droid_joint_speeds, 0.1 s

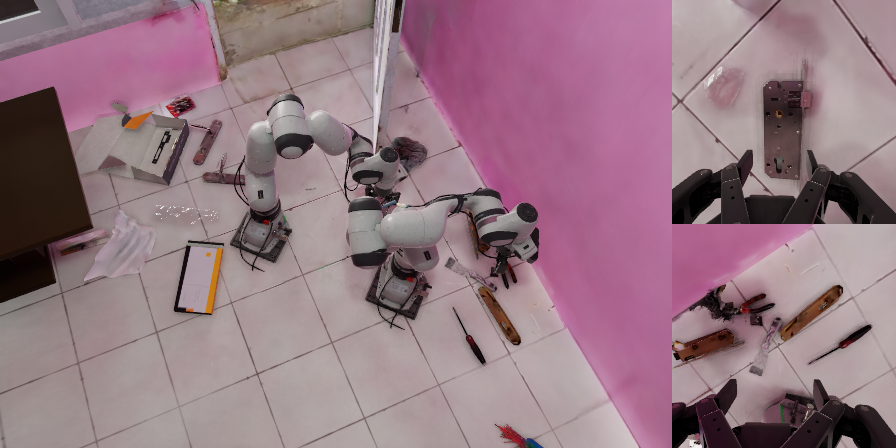R joints -47 -53 -26 -156 -21 105 19, 63 -592 313, -1 0 -100, -98 -21 1, 89. L joints -59 8 -1 -144 -2 151 -64, 229 -107 91, -2 0 -100, 9 -100 0, 66. Camera -909 -379 2214, 41 17 -90, 39 -92 1

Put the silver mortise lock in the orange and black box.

[0.00, 0.00, 0.00, 0.00, 0.00, 0.00, 0.00, 0.00, -0.05, 0.00, 0.05, 0.00, -0.01, 0.01, 0.01, 0.26]
